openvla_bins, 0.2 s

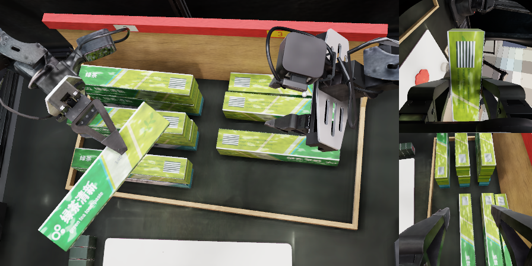R 106 -41 638, -63 12 77, 15 -95 27, 53. L -111 19 636, 79 61 3, 10 -8 -99, 33. Camera 850, -21 -29 -93

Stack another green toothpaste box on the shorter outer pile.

135 135 144 126 135 126 255 128 128 145 174 107 171 110
